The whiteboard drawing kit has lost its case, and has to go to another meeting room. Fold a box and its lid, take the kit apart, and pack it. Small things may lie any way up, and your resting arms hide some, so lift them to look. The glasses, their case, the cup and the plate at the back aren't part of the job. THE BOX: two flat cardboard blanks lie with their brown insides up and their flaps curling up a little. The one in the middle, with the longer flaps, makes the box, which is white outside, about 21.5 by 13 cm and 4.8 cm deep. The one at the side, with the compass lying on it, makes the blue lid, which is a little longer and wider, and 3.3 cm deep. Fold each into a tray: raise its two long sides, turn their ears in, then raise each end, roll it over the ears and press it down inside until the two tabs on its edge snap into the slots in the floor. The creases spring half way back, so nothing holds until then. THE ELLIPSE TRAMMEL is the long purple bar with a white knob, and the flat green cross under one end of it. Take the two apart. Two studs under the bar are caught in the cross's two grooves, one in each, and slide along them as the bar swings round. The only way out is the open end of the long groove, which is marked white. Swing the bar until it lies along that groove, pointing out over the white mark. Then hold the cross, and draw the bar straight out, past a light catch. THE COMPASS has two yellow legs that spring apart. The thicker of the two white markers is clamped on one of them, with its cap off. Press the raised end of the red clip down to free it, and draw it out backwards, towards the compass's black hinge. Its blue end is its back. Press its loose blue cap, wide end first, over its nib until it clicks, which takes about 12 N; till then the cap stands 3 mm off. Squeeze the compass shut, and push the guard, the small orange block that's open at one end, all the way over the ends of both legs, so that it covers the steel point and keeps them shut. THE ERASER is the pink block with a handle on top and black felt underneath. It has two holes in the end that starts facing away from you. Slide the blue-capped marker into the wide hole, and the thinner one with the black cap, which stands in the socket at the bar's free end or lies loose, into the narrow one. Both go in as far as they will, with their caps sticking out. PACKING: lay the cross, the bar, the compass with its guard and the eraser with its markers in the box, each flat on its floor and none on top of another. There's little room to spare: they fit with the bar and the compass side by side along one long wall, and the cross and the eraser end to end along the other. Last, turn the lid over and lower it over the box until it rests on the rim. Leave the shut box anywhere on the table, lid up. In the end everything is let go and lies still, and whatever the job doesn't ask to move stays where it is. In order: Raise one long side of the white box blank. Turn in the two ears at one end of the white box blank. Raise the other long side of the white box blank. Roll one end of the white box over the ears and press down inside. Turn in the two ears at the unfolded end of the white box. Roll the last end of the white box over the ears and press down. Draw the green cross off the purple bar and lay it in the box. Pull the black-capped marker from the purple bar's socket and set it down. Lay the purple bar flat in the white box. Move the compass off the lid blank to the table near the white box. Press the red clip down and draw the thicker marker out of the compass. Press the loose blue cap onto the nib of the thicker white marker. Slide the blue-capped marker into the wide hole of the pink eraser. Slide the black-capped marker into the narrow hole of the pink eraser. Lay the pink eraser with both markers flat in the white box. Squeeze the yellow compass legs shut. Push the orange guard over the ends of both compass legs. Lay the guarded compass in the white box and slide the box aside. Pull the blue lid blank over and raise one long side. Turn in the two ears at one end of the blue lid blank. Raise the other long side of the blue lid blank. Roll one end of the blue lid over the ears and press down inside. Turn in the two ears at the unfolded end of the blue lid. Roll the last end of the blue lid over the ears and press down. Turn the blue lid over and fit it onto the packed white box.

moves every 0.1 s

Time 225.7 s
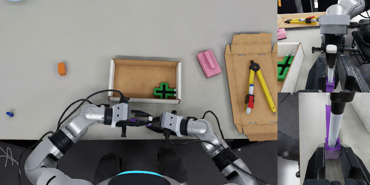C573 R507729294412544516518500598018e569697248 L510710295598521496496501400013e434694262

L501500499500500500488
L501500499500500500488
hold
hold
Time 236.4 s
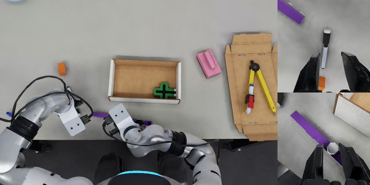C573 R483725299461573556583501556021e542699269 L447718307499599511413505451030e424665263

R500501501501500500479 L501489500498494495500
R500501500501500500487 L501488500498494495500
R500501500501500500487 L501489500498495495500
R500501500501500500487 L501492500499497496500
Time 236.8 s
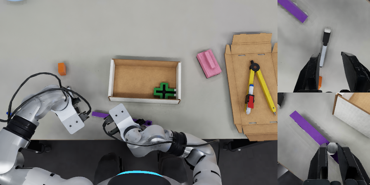C573 R483725300461573557583501556013e542700269 L447715306503600508417507445030e424664263

L501495501500498497500
L501496502
L501497502
L501497502
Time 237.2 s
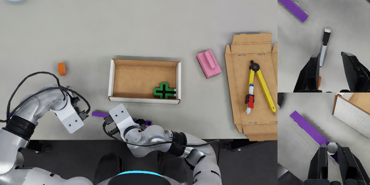C573 R483725300461572557583500556013e542700269 L447715306504600507418507444030e424664262

L502497501
L502497501
L502497501
L501497501
L501497501
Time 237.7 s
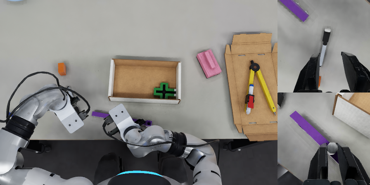C573 R483725300461572557583500556013e542700269 L447715306504600508418508443030e424664262

L501498501
L501498501
L501498501
L501498501
L501498501
L501498501
L501498501
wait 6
R505486501500497499490 L500499500498495496500
R511472503500494500490 L501498499495489492500
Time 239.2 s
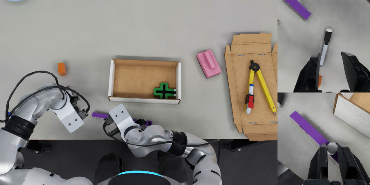C573 R484724299461573556581500558013e543699270 L447714306507600507420510441030e424664262

R508473503500495501490 L501499499495490493500
R507468503502495504490 L501499499494489492500
R508463504505494505490 L501499499493487490500
R507467505505495505490 L501499499495489492500
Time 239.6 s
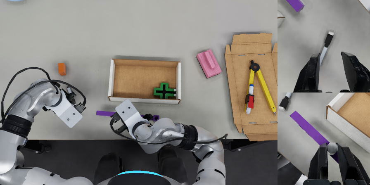C573 R488715300456572554578500563013e548694273 L447713306516599501430512430030e424664263

R507472513504495504490 L501500499494489492500
R510473524503495503490 L501499498493487491500
R508477522503497502490 L500500499494489492500e501494501
R506486526500499501490 L500499499495490492500e501494500
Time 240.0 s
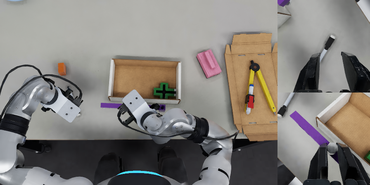C573 R492709306452570553574500568013e552688276 L447712306525597498441514421030e425664263

R506491533497501499490 L499502496493489492500
R509492539498503498490 L499504495493489492500
R510493541 L499501497493488492500
R510493543 L499500498493488492500
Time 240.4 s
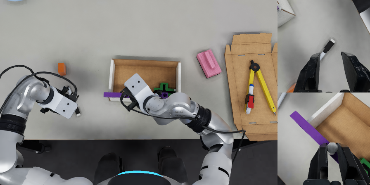C573 R495709316454574549574502568013e551683279 L447712306535594495453513413030e425664263

R510491542503502501490 L499500498493488492500
R510490542503502501490 L500500498493488492500
R510490542503501500490 L500500498493489492500
R509490541504502500490 L500500498494489492500
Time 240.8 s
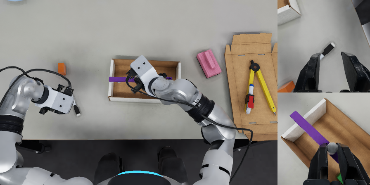C573 R498709329454574549574501567013e551677282 L447711306545589494466511406030e424664263

R506491528504502501490 L500501499496493495500
R505491523503501501490 L500501499496494496500e500495500
R503489522504500502490 L499501499496494496500e501495501
R504488525504501501490 L499502497496494496500
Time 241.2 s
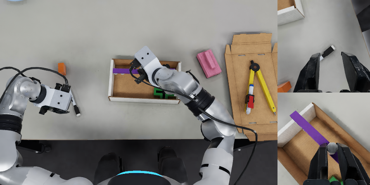C573 R501710335454575548574502567013e549674283 L448711305550587494473508404030e425663263

R503488522504501501490 L498504496496494496500
R502487519504501501490 L499502498497495497500
R500488516504501501490 L499502498497496498500
R499487515504501501490 L499502498497496498500
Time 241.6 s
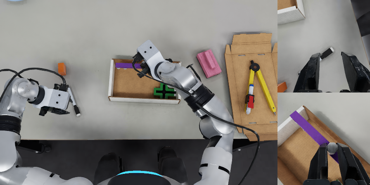C573 R503710340455575549575501566013e548672284 L448711305553585494478507403030e424663263

R498487515504500501490 L498502498497496498500
R499487514504500502490 L498502498497496499500
R498487511504500501490 L498501498495492495500
R498487509504500501490 L499500498493487491500
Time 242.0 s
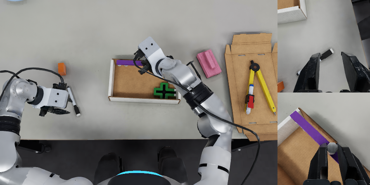C573 R504710342455575549575502566013e547671285 L448711305557582495485505401030e424663262

R497486507504500501490 L499500499494489493500
R496486507505500501490 L498500499497494497500
R496486506505500501490 L498502499
R495486506504500502490 L498502498
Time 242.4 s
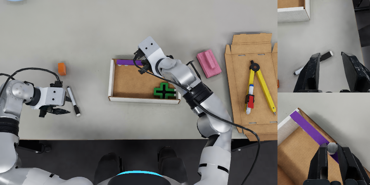C573 R503710342456575549575501566013e546671285 L448710305561579497491502400030e424664262

R495486506504500502490 L498503498
R497487506504500502490 L499503498
R496486506504500502490 L499503498
R496486505504500502490 L499503498
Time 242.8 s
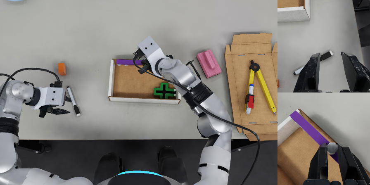C573 R503710342455575549575501566013e546671285 L448710305561579497492502400030e424664262

R497487505503500501490 L499502498
R496487505503500502490 L499502498
R497487506503500502490 L499502498
R496486506504500502490 L499502498
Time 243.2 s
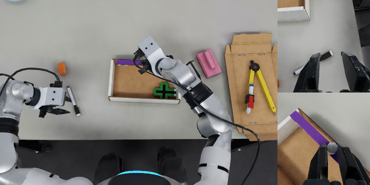C573 R504710342455575549575501566013e546671285 L448710305561579497492502400030e424664262

R496486506504500501490 L499503498
R496486506504500501490 L499502498
R496486505504500502490 L499502498
R496487505504500502490 L499502498
R496487505504500502490 L499502499
R497487506504500502490 L499502499
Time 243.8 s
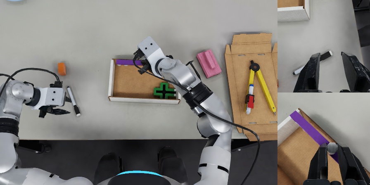C573 R503710342455575549575501566014e546671285 L448710305561579497492502400030e424664262

R497486506504500502490 L499502499
R497486506503500502490 L499502499
R497487505503500501490 L499502499
R498487506504500501490
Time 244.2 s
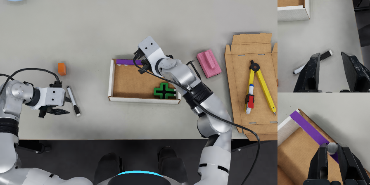C573 R503710342455575549575501566014e546671285 L447710305561579497492502400030e424664262

R497487506504500501490
R496486506504500501490
R497486506504500501490
R497486506504500501490
R496486505504500502490
R497486506504500502490
R496492503502499501490
R497498501500498500490
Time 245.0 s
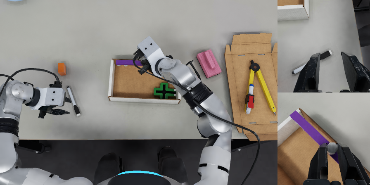C573 R503711342455575548574502567014e546671285 L447711305561579496492501400030e424664262

R498504503
R498506505
R497504506503500501490
R497497506504500501490
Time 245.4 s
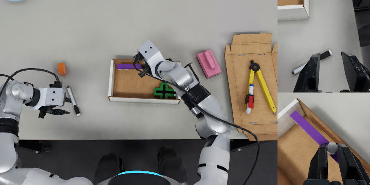C573 R503716341455577546574503567014e546673284 L447711305561579496492501400030e424664262

R497495506504500501490
R497496506504500501490
R497497507504500501490
R497497507503500501490
